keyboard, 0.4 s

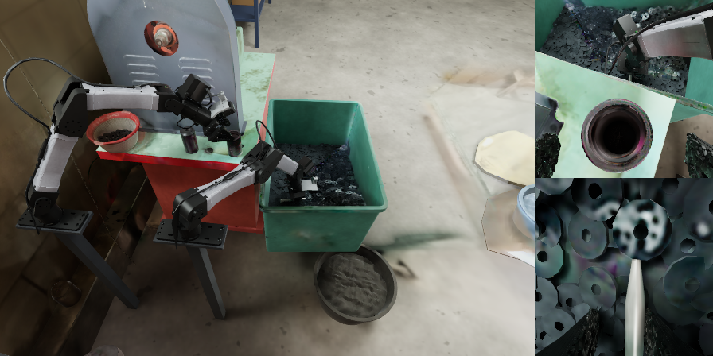R 138 1131 879, 16 97 17, 14 15 -98, 32. L -135 697 832, 69 70 17, 23 1 -97, 84. Camera 1258, 0 75 66, 100 0 0

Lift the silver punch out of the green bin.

R> x1 L> a7 r13 s2
